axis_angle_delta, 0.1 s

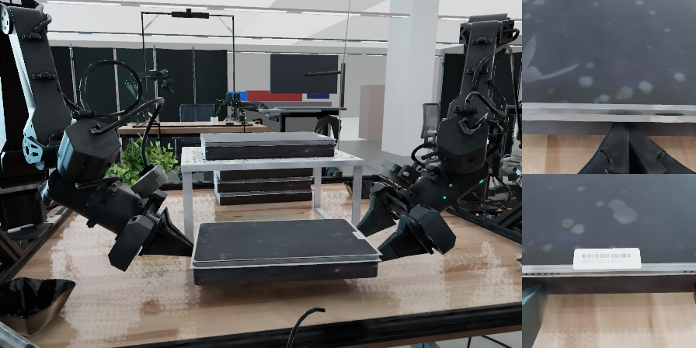R -249 -92 49, 8 78 -62, 99 -10 0, 80. L -222 170 50, -7 -84 -54, -100 8 -1, 0. Camera -771 172 266, 96 -19 -19, -19 -98 0

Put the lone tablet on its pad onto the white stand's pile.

right position: 0.3 0.5 4.1; rotation: 0.76 0.16 -0.63 1.6
left position: 0.0 -0.4 4.1; rotation: -0.60 0.59 0.54 1.8
